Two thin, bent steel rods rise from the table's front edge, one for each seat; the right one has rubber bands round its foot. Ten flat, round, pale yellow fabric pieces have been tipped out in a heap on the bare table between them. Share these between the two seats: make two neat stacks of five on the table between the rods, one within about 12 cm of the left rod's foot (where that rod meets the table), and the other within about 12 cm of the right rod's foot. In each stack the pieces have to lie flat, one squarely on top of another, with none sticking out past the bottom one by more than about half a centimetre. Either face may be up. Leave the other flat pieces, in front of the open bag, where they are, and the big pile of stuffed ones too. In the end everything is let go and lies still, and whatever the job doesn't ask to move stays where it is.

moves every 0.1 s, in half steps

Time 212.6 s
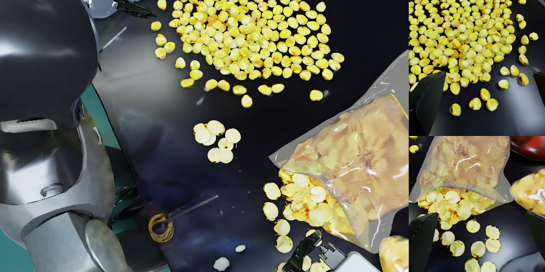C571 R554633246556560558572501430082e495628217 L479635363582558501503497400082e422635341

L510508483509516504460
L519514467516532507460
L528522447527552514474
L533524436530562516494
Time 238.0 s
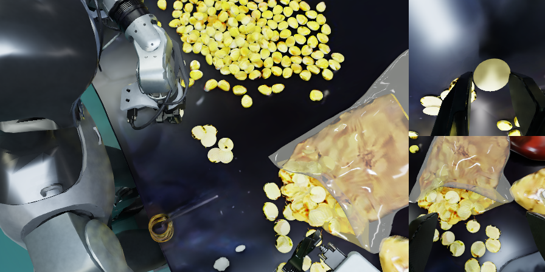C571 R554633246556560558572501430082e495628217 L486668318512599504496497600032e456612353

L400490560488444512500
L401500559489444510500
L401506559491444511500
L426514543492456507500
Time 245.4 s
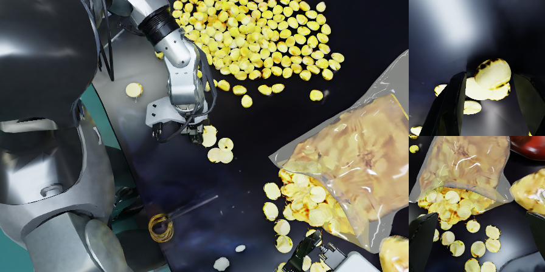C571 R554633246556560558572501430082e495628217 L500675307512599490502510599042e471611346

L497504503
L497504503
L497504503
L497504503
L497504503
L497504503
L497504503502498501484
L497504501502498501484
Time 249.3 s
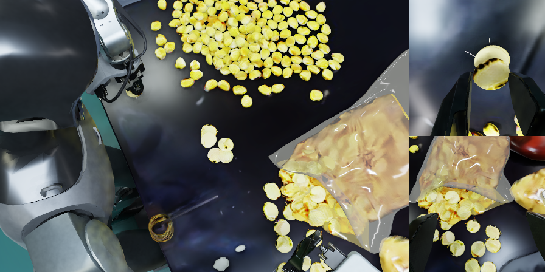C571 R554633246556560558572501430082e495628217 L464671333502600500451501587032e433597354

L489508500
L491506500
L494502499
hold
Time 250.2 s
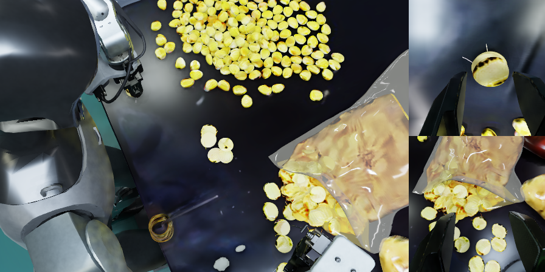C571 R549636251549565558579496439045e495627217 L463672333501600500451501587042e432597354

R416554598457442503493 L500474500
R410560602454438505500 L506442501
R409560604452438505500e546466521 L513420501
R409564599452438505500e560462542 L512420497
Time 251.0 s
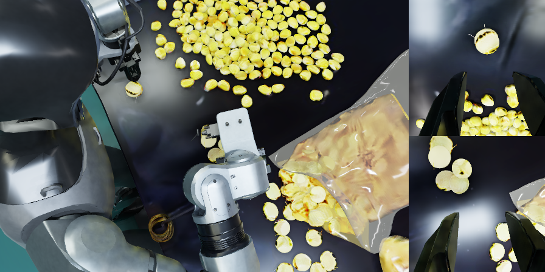C571 R518654290505593536597487520042e511619237 L465655334500600500451500587042e427592352

R411582581446444504500 L503498499
R436570559455458502500 L504498500
R459558538465468500500 L504498500
R484532515480484500500 L504498502
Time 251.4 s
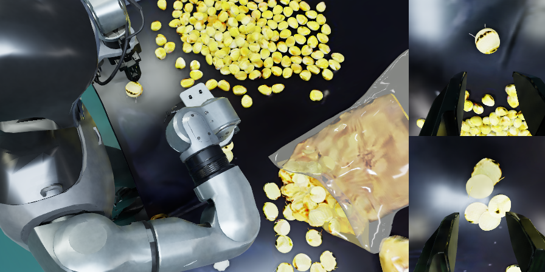C571 R507665300497599513588496547042e512617257 L465655334500600499451501587042e427592352

R494512508493492501500
hold
R499496506
R500496504
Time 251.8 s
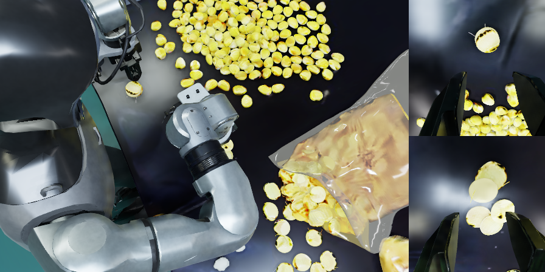C571 R506667301497599510587498549042e511617258 L465655334500600499451501587042e427592352

R500496504
R499496506
R500496504
R500498504
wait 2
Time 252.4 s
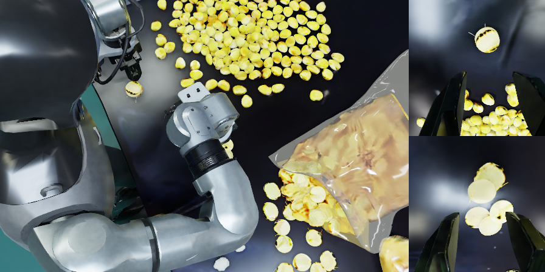C571 R506666301497599511587498549042e511617259 L465655334500600499451501587042e427592352

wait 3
R498520505494506499500
R496542514488512497500
R500550511486516496500
R510548502486516496500
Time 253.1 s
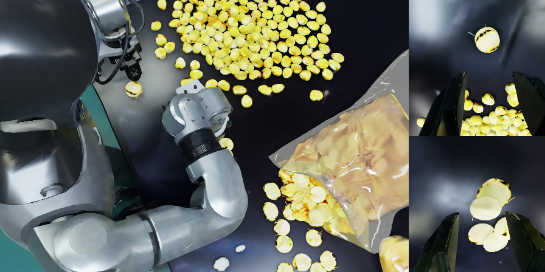C571 R504672304496600506590501544042e508620263 L465655334500600499451501587042e427592352

R512536497491510496500
R508530497495504496500
R505522498
R503516497
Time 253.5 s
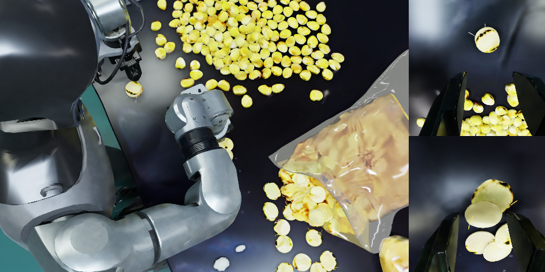C571 R506676303498600503591501541042e506622265 L465655334500600499451501587042e427592352

R503510499
R502508496
R502508496
R500508496
R499508497
R500508496
R500508496
R500508496
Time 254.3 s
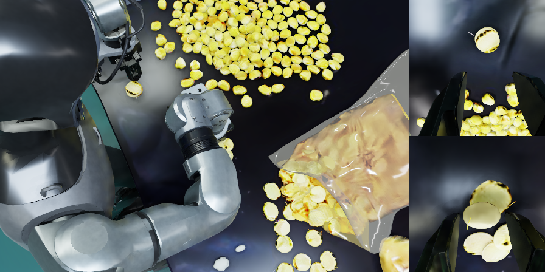C571 R506676304498600503591500541041e506622265 L465655334500600499451501587042e427592352

R500508496500500500484
R500508496498500499484
R497508497498500499491
R501508494498500499494
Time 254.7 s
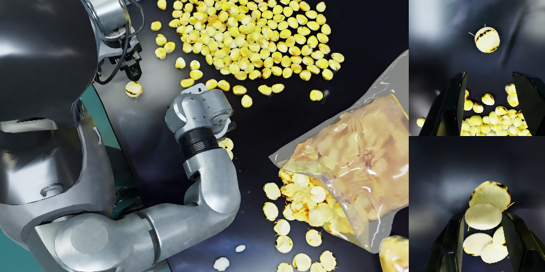C571 R506676304498600504591500541032e506622265 L465655334500600499451501587042e427592352

R501508494498500499494
R498508495498500499494
R498508495498500499504
R501508494
R501494494
R501480494
R489470482498480499500
R481468469498464499500
R465476451496442498500
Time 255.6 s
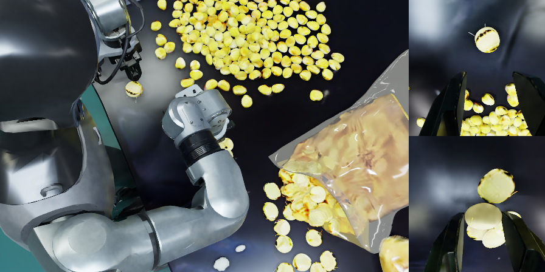C571 R505672301499600503585499552032e509618262 L465655334500600499451501587042e427592352

R451482443496430498500
R446492436496422498500
R444498435496422498500
R449508438497422497500
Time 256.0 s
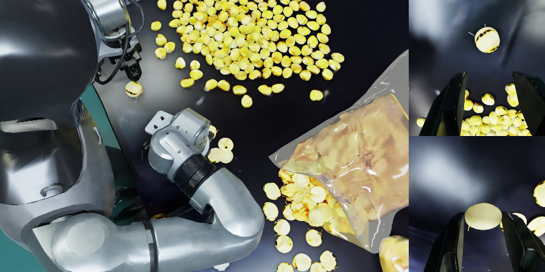C571 R496670290499600501555500584032e513614255 L465655334500600499451501587042e427592352

R451514438497422497500
R463520450497436497500
R473522464498450499500
R488522479498474499500
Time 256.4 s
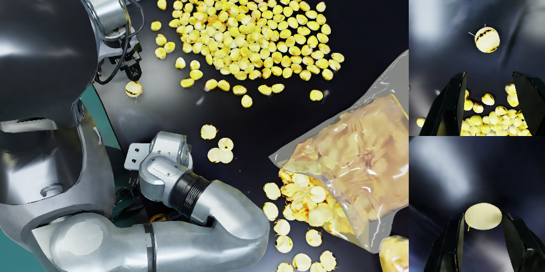C571 R490673283500600499522501598032e514612253 L465655334500600499451501587042e427592352

R496520489500488500500
R500516496
R499512497
R502508496
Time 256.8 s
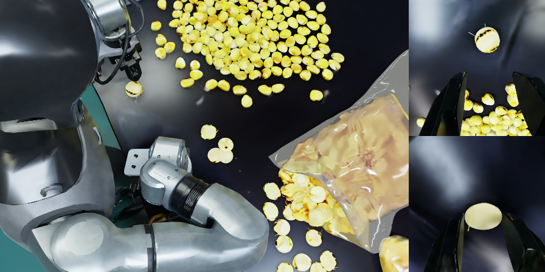C571 R490675282500600500518500598032e514613252 L465655334500600499451501587042e427592352

R501508498
R499506497
R500504496
R500502496
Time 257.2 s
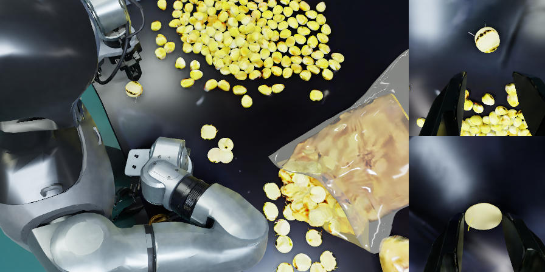C571 R490676282500600500518500598032e514613252 L465655334500600499451501587042e427592352

R499502497
R499502497
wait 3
R501500498500502500514
R501500498500502500510
R500500500498500499505
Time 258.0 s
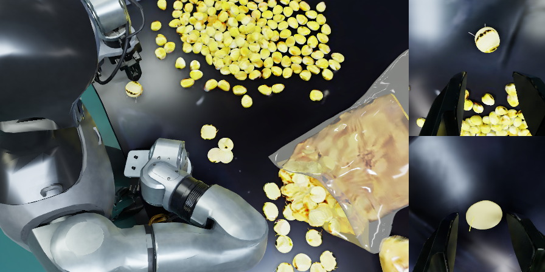C571 R489676282500600500518501598043e514614252 L465655334500600499451501587042e427592352

hold
hold
hold
R501486498
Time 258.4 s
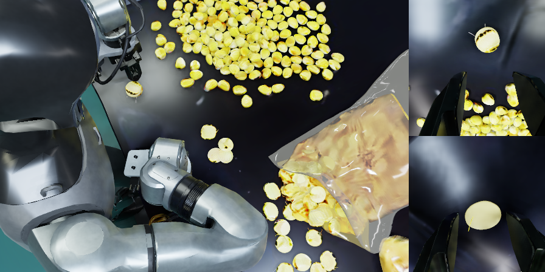C571 R489676282500600499518501598042e514613252 L465655334500600499451501587042e427592352

R500474500
R509466509501484503500
R522468519499470502500
R536474532498450504500
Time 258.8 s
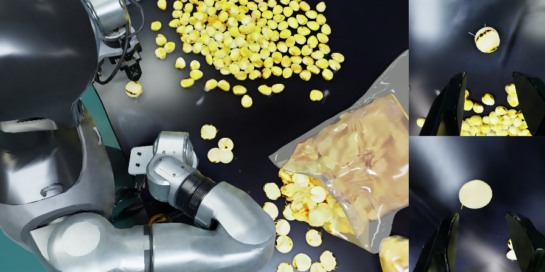C571 R493671284502600500507500600042e515607251 L465655334500600499451501587042e427592352

R543480541498438505500
R551484543497434507500
R552486545497432507500
R555488544496434505500
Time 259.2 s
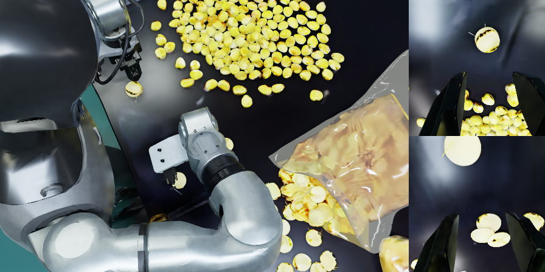C571 R502668292500600498468502595042e516601253 L465655334500600499451501587042e427592352

R557488548498434504500
R559486549498434504500
R564484548498434504500
R553484537498448504500
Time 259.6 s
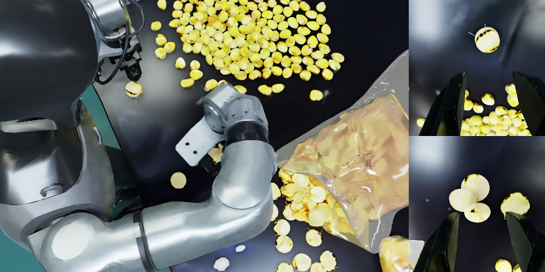C571 R511667300499600496433502574042e514600262 L465655334500600499451501587042e427592352

R546484525499462502500
R528486511502482501500
R517488506502494501500
R507492503
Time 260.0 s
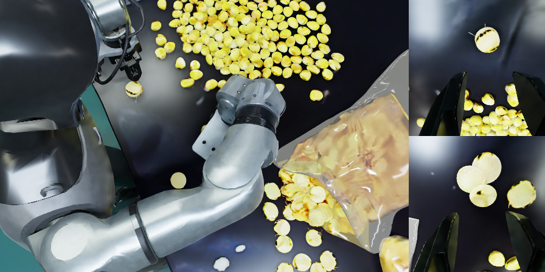C571 R515666302498600495424502565042e511600267 L465655334500600499451501587042e427592352

R505492504
R502492505
R501494507
R502494505
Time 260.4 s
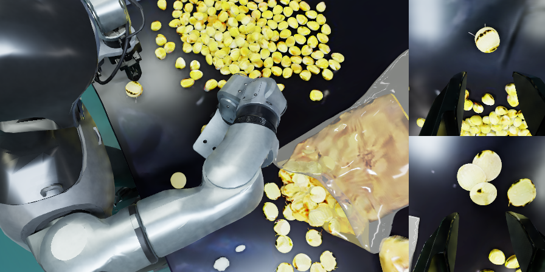C571 R515666302498600496424502565042e511600267 L465655334500600499451501587042e427592352

R503496503
hold
hold
hold
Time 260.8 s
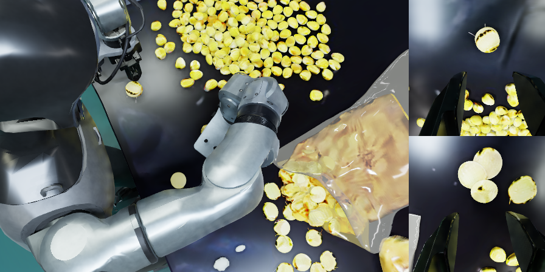C571 R516666302498600496424501565042e511600268 L465655334500600499451501587042e427592352

hold
R494522499497500501500
R488542497497500503500
R494550493
R501546492496500500500
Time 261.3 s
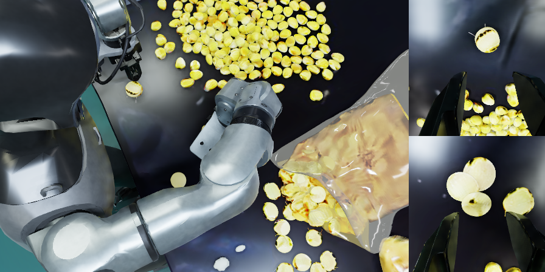C571 R513671302495600495424499565042e510604269 L465655334500600499451501587042e427592352

R505536494
R507530494
R507522490
R504518491
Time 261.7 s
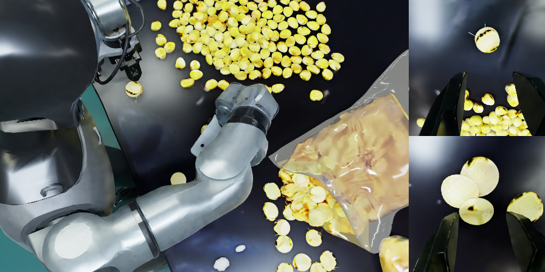C571 R513675303495600495424499565042e509606271 L465655334500600499451501587042e427592352

R503512493
R503510493
R502508495
R501508494
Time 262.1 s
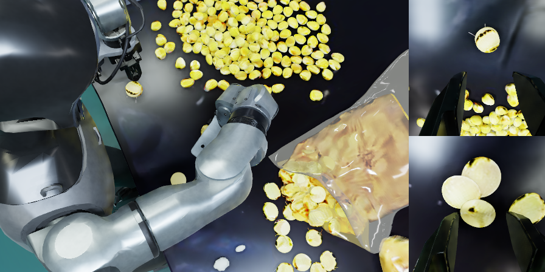C571 R513676303495600495424500565042e509607271 L465655334500600499451501587042e427592352

R501508492
R501506492
R504504495
R504504495
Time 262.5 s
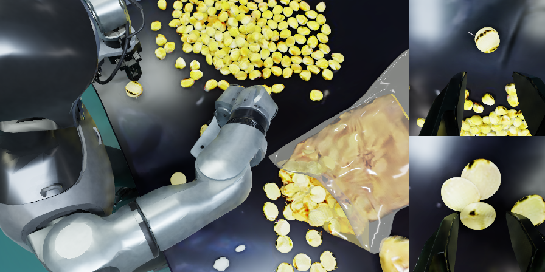C571 R513676302495600495424499565042e509607270 L465655334500600499451501587042e427592352

R504504495497500497483
R502502496499500497483
R500502496498500499491
R500504496498500499495
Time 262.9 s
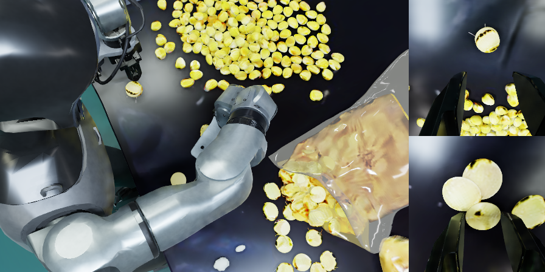C571 R513676302496600495423500564031e509607270 L465655334500600499451501587042e427592352

R502504495498502499495
R502502496498502499495
R502502496498500499505
R502502495
R502490496
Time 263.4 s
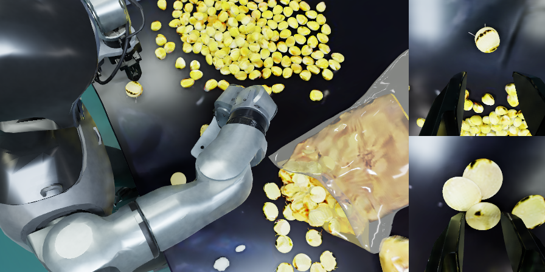C571 R514676302496600494423501564031e509606270 L465655334500600499451501587042e427592352

R501474498
R486468492500518500500
R469464490504532502500
R447470481505550502500
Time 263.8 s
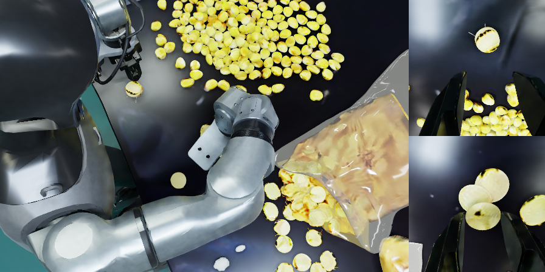C571 R513672298498600492433505574031e513605263 L465655334500600499451501587042e427592352

R432476476508558501500
R425482471509564500500
R425484471507564499500
R430488471508564497500
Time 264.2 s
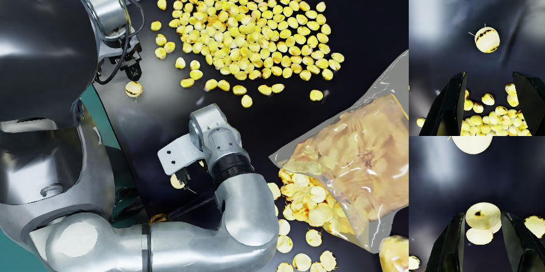C571 R502671290497600495466504594031e516606252 L465655334500600499451501587042e427592352

R435492469508566497500
R440498468509566495500
R446504469508566493500
R462508478508552493500
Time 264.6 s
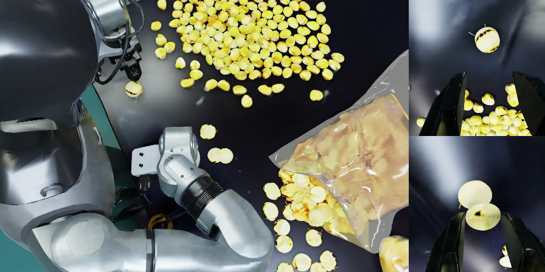C571 R491672283498600496505504600031e515612249 L465655334500600499451501587042e427592352

R473510486507540494500
R491510496506522496500
R495510502505508498500
R497506507e499498506
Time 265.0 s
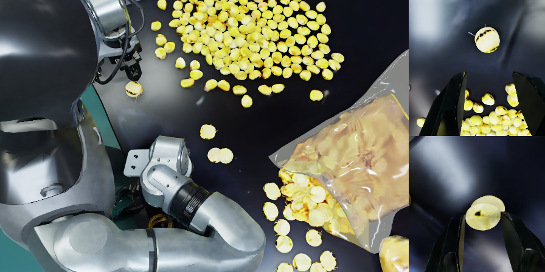C571 R490675281500600497519503598031e513616249 L465655334500600499451501587042e427592352

R498504510506498501500
R495502506
R495500506
R495498506
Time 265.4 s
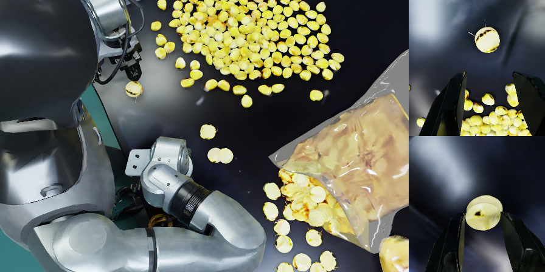C571 R490675281501600498519502598031e513616250 L465655334500600499451501587042e427592352

R495496506
R495496506
R495496506
R495496506
R496498505
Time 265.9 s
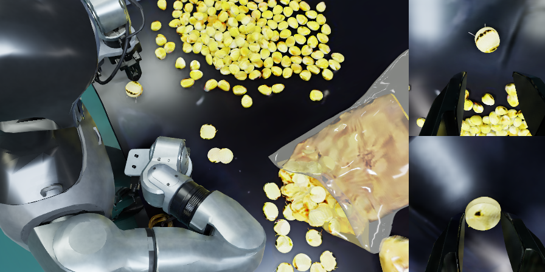C571 R490675282500600499519501598031e513616250 L465655334500600499451501587042e427592352

hold
hold
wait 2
R498500499500500500514
R500500500500500500511
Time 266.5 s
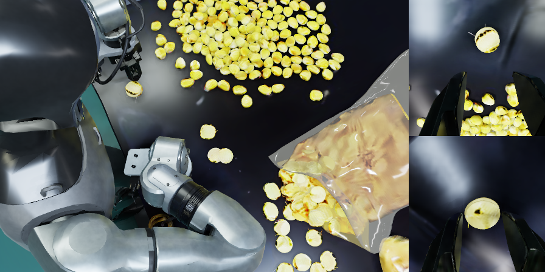C571 R489675282500600499518501598039e513616250 L465655334500600499451501587042e427592352

R500500500500500500506
hold
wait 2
R500486500
R500474500
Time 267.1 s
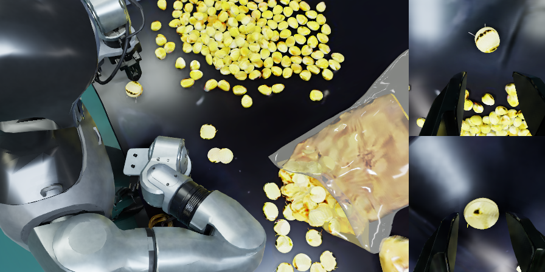C571 R489674282500600500518500598042e514615250 L465655334500600499451501587042e427592352

R532462517500484500500
R565458531498470499500
R602464555498450499500
R617472570499438502500
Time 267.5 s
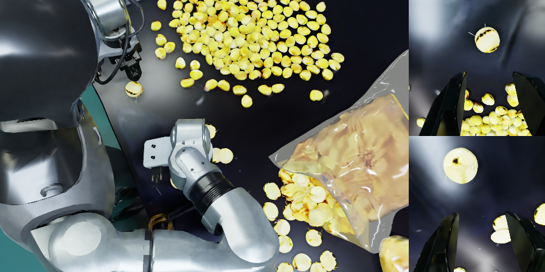C571 R502668289502600499498501600042e516607248 L465655334500600499451501587042e427592352

R607480559498446504500
R583482544500458504500
R544486524501478503500
R523490513502492501500
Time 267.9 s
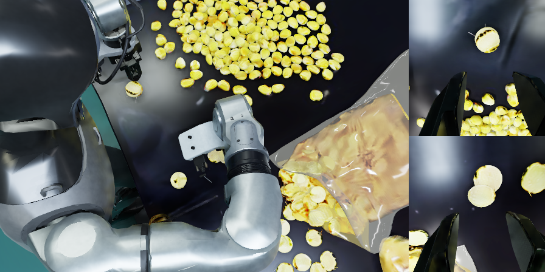C571 R514666295500600498475502597042e516603252 L465655334500600499451501587042e427592352

R508492506
R506492507
R504492506
R504492506
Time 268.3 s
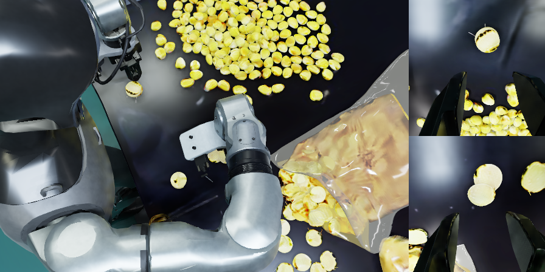C571 R515666296500600498475501597042e516603252 L465655334500600499451501587042e427592352

R504494506
R503496503
hold
hold
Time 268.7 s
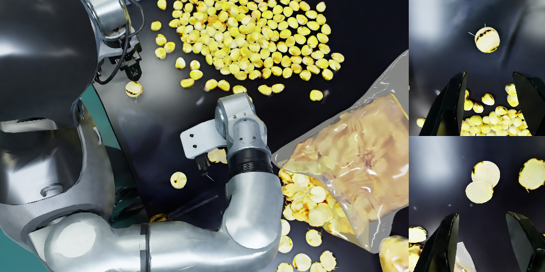C571 R515665296500600499475501597042e516603252 L465655334500600499451501587042e427592352

hold
R497520497502512501500
R494542495502524501500
R496550494503528499500
R500546496502526496500
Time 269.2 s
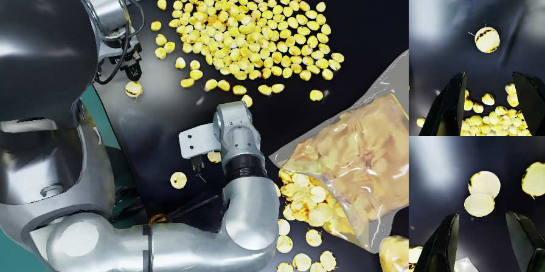C571 R514671296498600501488499599042e516606252 L465655334500600499451501587042e427592352

R502536496501514498500
R501530498
R502522496
R502516496
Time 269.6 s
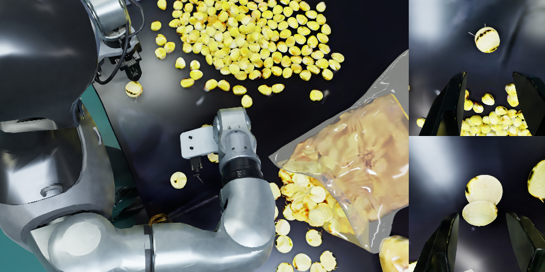C571 R514675296499600502493498600042e515609252 L465655334500600499451501587042e427592352

R500512496
R500508496
R498506495
R497506497
R497506497
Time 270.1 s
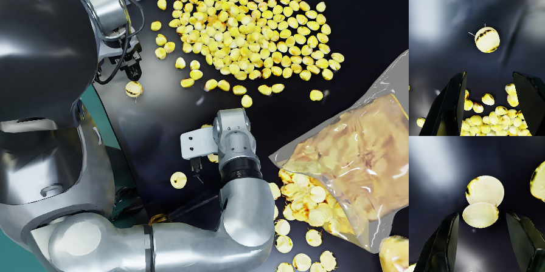C571 R514676296499600502493498600042e515609252 L465655334500600499451501587042e427592352

R499504497
hold
hold
hold
R499502497498500499483
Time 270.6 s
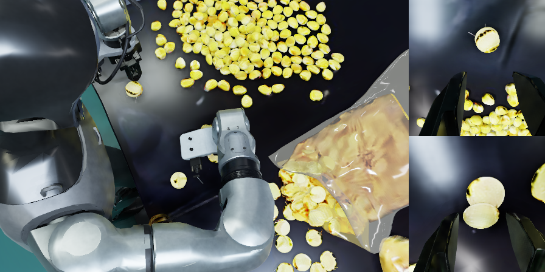C571 R514676295500600501492499600038e515609252 L465655334500600499451501587042e427592352

R499502497498500499483
R499502502502500501491
R497502501502500501494
R497502501502500501494
